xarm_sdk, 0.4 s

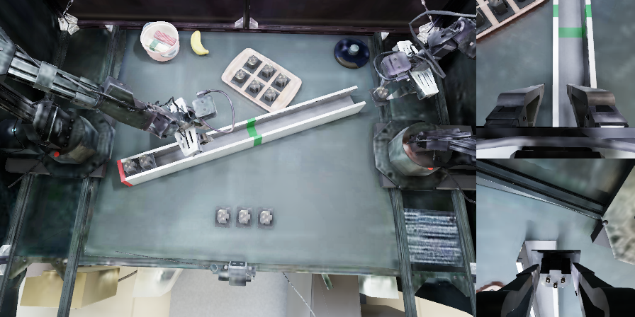R 150 -381 113, -7 29 -96, -94 -33 -3, 31. L 32 97 59, 20 -53 -83, -93 -36 0, 30. Camera -270 -1 813, 30 2 -96, 4 -100 -1
right.set_servo_cartesian([150.2, -380.8, 113.5, -178.4, 17.1, -70.5])
right.set_gripper_position(427)
left.set_servo_cartesian([32.0, 96.9, 59.2, 179.8, -34.2, -69.1])
left.set_gripper_position(417)

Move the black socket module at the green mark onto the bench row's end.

right.set_servo_cartesian([58.7, -288.0, 115.0, -180.3, 17.7, -76.3])
right.set_gripper_position(285)
left.set_servo_cartesian([30.3, 95.9, 73.6, 180.2, -34.5, -69.4])
left.set_gripper_position(750)
